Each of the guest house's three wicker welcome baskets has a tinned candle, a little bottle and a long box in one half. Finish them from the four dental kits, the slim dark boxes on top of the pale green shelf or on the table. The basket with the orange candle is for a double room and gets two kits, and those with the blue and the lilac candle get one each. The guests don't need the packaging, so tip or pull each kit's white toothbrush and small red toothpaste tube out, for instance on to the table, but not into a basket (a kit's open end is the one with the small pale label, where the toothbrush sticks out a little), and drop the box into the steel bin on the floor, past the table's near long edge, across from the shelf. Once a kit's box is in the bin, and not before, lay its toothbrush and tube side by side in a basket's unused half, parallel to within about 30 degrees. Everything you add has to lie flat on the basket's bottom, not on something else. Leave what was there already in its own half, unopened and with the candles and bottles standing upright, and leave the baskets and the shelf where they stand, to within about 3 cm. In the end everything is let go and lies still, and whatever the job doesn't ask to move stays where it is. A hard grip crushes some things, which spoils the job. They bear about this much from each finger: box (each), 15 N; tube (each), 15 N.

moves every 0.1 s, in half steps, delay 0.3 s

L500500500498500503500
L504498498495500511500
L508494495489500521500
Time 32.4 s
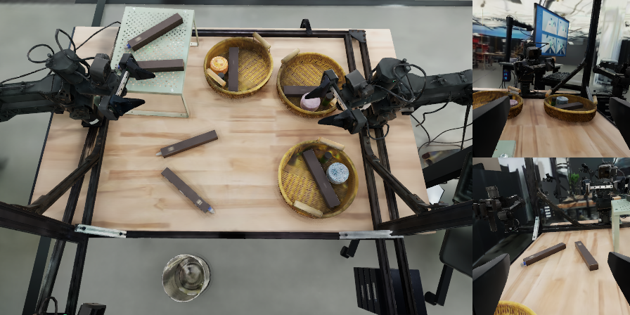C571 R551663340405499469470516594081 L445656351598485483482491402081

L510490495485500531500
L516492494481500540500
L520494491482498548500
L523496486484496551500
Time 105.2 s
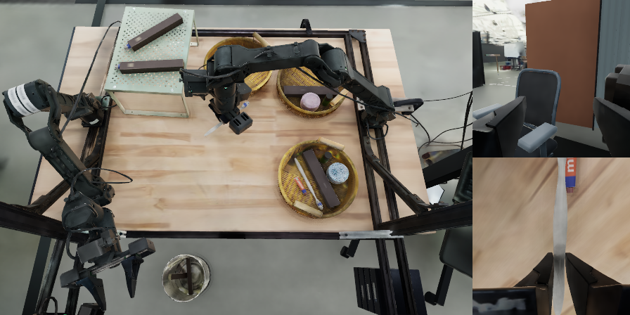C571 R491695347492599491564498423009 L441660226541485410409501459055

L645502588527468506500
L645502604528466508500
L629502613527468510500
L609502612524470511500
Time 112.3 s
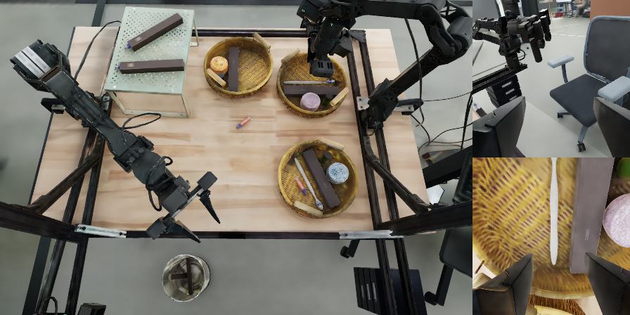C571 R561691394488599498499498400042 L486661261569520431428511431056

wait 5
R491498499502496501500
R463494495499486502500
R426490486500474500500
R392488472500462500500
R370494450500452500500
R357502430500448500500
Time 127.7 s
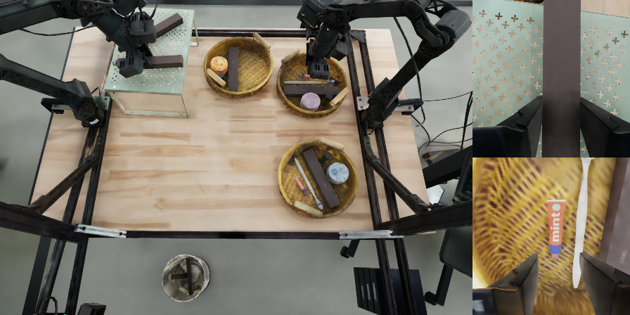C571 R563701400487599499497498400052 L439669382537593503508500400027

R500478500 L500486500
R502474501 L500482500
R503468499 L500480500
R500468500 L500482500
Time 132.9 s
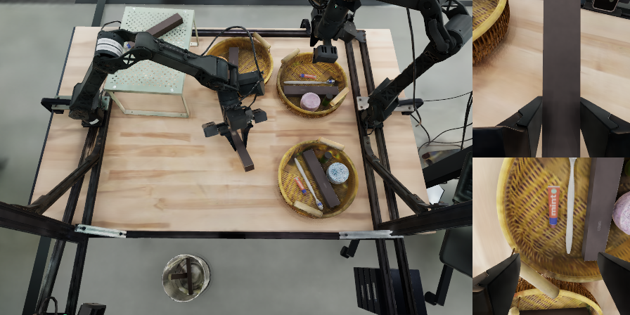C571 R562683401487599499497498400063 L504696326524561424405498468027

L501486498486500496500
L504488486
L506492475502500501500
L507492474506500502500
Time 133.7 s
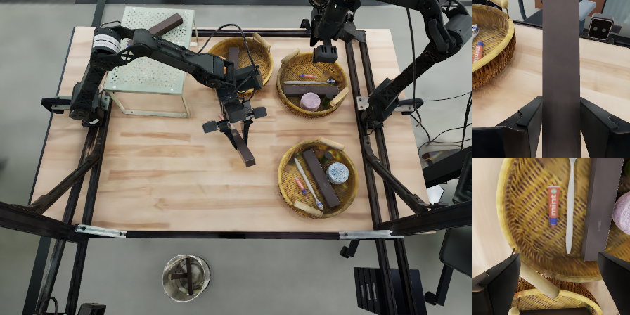C571 R562683401487599499497498400063 L505692323526553419405498468027

L506494483503500502500
L508496479505500503500
L506496480
L503500481506500502500
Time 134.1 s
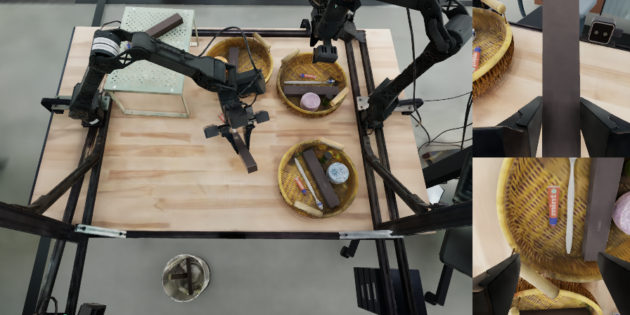C571 R562683401487599499497498400063 L506691320526555420405498468027

L504502479508500503500
L505500477508500503500
L503502476508500503500
L505504477508498503500
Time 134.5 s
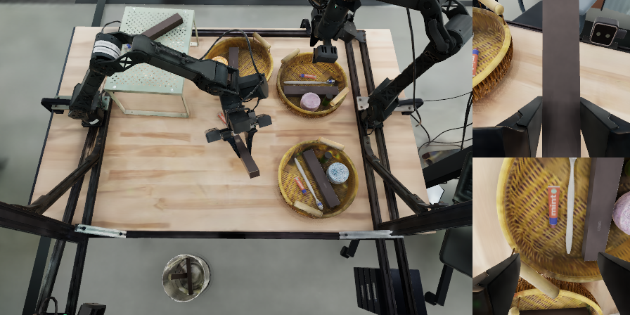C571 R562683401487599499497498400063 L508691315525559423405498468027

L506506473508500503500
L504506472508500503500
L504506472508500503500
L504506472510500504500
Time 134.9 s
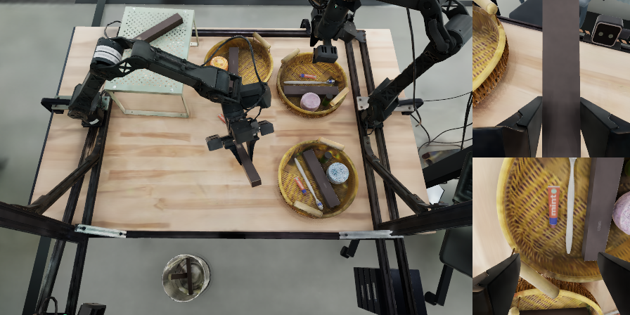C571 R562683401487599499497498400063 L508691310523563426405498468027

L504506472510500504500
L504506474508500503500
L503508473508500503500
L504506472508500503500
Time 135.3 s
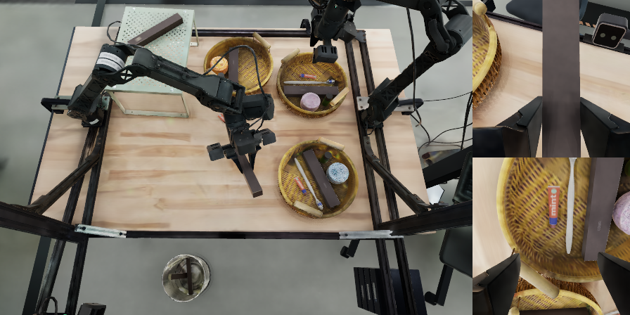C571 R562683401487599499497498400063 L509693304522569431405498469027

L504506472508500503500
L502504475506500502500
L500506481
L504504483504500500500
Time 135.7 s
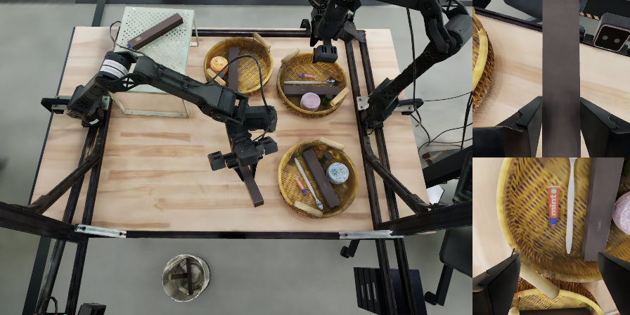C571 R562683401487599499497498400063 L510694299520572434405498469027

L502506482506500502500
L502502482
L501504484503500502500
L501502487
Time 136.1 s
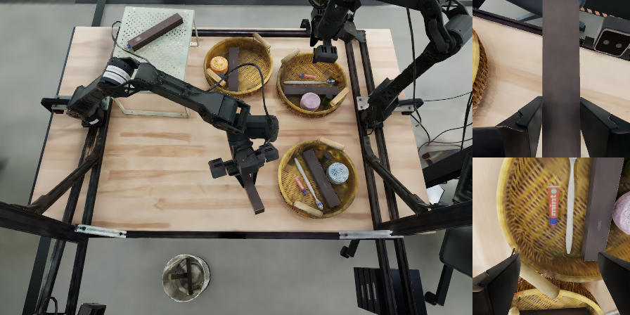C571 R562683401487599499497498400063 L510695295520575437405499469027

L500504488504500500500
L502502494
L501498491
L502496494502500501500
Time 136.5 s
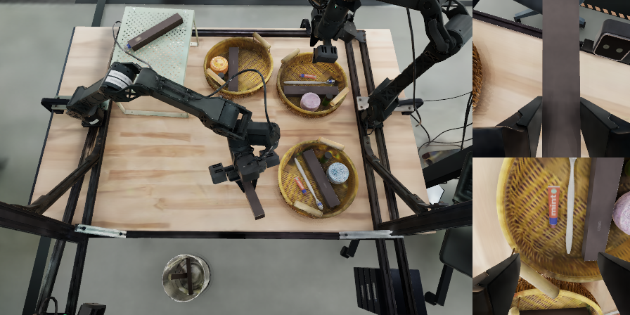C571 R562683401487599499497498400063 L510696293519576438405498469027

L503496492503500502500
L501496491505500503500
L501496491
L501496491504500500500
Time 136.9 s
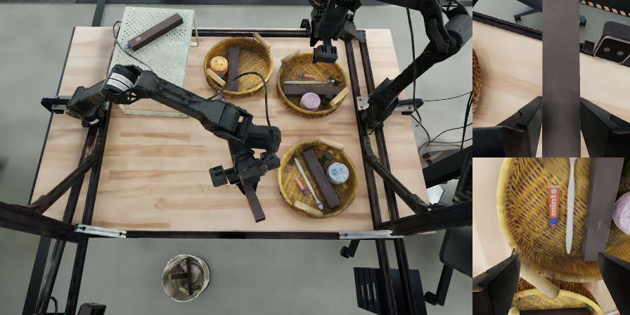C571 R562683401487599499497498400063 L510695291519578440405498469027

L501496491
L502496494504500500500
L502496494
L503496492503500502500
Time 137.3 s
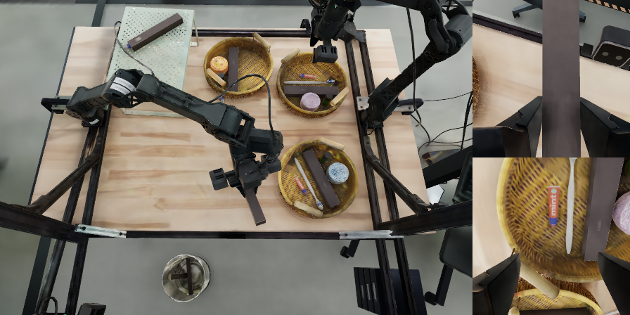C571 R562683401487599499497498400063 L510694289518579442405499469027

L503494492504500500500
L500496496
hold
hold
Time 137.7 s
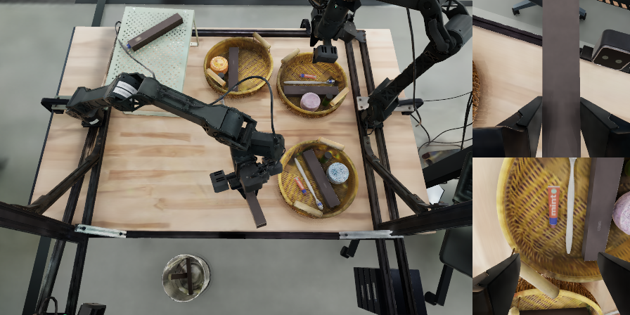C571 R562683401487599499497498400063 L511693288517581444405498469027

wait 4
L499498497499498502500
L497498493497496505500
L493494488496492507500
L491494485496490510500
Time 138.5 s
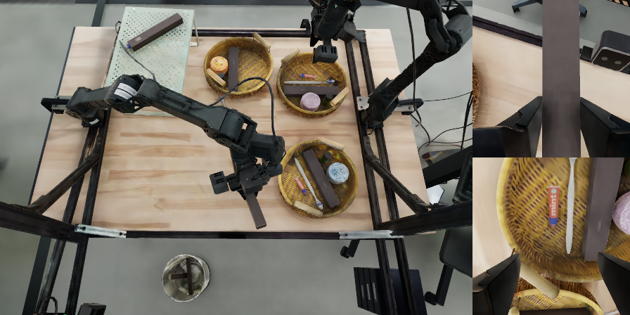C571 R562683401487599499497498400063 L511693288517581445405499468027

L488492478495488511500
L486490477494486513500
L485492476492484516500
L482490472491484518500
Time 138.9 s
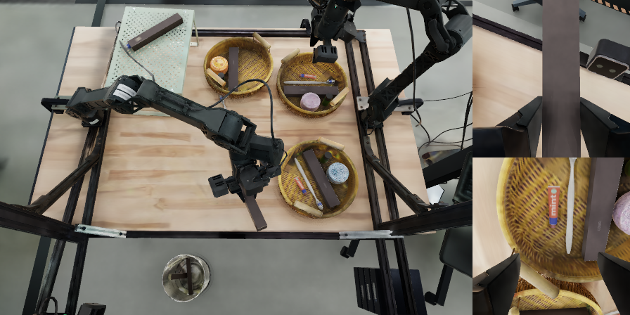C571 R562683401487599499497498400063 L509692285516581444408492462027

L482488469490482520500
L478484467492480521500
L475484465490478522500
L474482462489478524500
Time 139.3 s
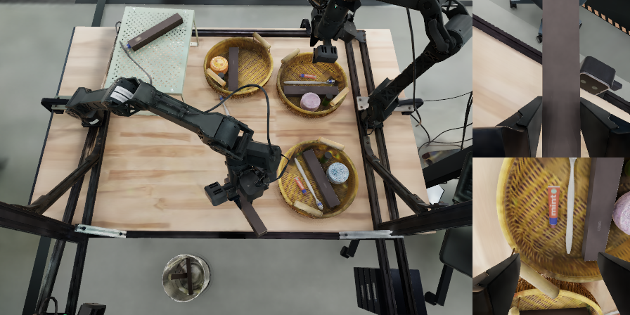C571 R562683401487599499497498400063 L505690279513579441416477451027

L473482461490476527500
L471482460491474530500
L469482459491474530500
L465482459490474531500
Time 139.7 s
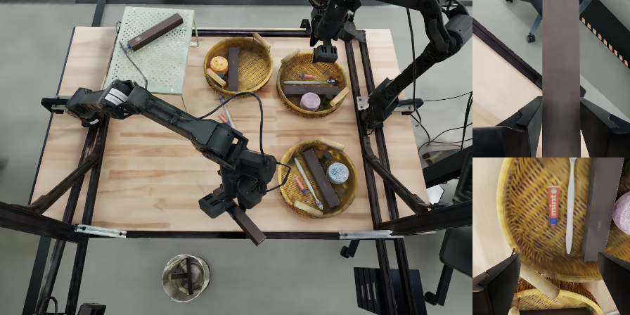C571 R562683401487599499497498400063 L501688272510578438428463441027

L465480459490474534500
L463480457492474535500
L461478456492474535500
L462480459491472537500
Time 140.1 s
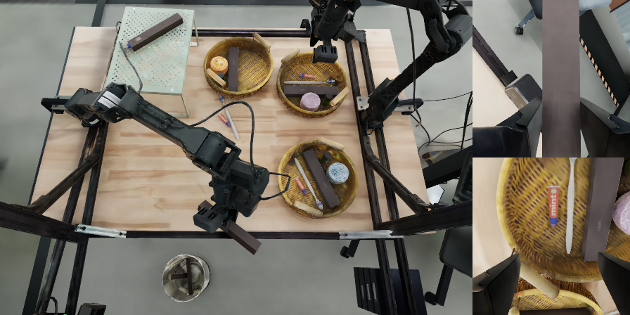C571 R562683401487599499497498400063 L494684264506576435450446433027

L458480459492472538500
L456480460494472539500
L455478462496474540500
L454478461496474540500
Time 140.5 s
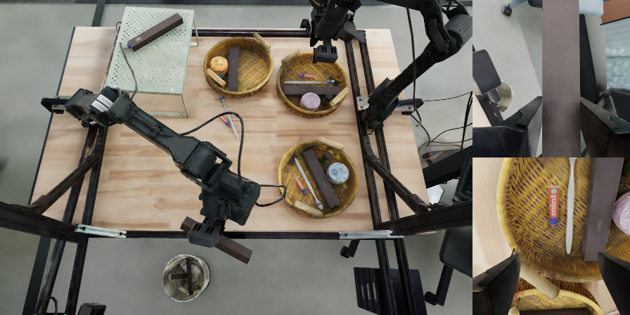C571 R562683401487599499497498400063 L487680255500573432479433429027

L454478461496474540500
L453478463498474541500
L453478465499474542500
L453478465500476540500
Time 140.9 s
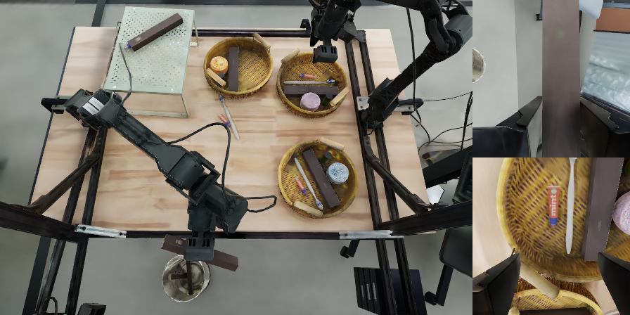C571 R562683401487599499497498400063 L478676248494571429512430429027

L454478468499476539500
L454478468500478540500
L454482471503478540500
L453480473502478537500
